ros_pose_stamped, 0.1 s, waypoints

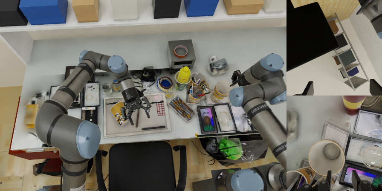R 460 -515 219, 13 8 -99, -97 -22 -14, 36. L 315 -9 234, -94 -29 -18, 19 -89 41, 88. Camera 5 8 1220, 41 -4 -91, -9 -100 0
right_pose: {position: {x: 0.4597, y: -0.5151, z: 0.2189}, orientation: {x: -0.779, y: 0.622, z: -0.026, w: 0.071}}
right_gripper: {position: 0.0359}
left_pose: {position: {x: 0.3153, y: -0.0092, z: 0.2344}, orientation: {x: 0.766, y: -0.052, z: -0.598, w: 0.229}}
left_gripper: {position: 0.0876}

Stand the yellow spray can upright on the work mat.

right_pose: {position: {x: 0.4595, y: -0.5152, z: 0.2197}, orientation: {x: -0.781, y: 0.620, z: -0.028, w: 0.072}}
right_gripper: {position: 0.0357}
left_pose: {position: {x: 0.3006, y: 0.0242, z: 0.1830}, orientation: {x: 0.856, y: -0.068, z: -0.500, w: 0.109}}
